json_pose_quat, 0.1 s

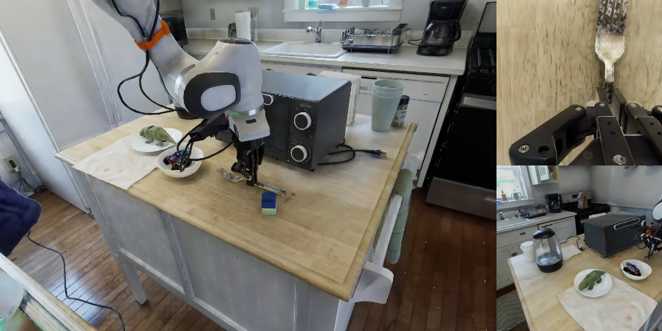R 530 -238 20, 8 2 -100, 100 3 8, 11. Camera 26 -559 442, 71 46 -53, 51 -86 -6
{"arm": {"position": [0.530, -0.238, 0.020], "rotation": [0.022, 0.697, 0.716, 0.034], "gripper": 0.011}}

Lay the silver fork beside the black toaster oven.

{"arm": {"position": [0.546, -0.239, 0.018], "rotation": [0.030, 0.695, 0.717, 0.035], "gripper": 0.003}}
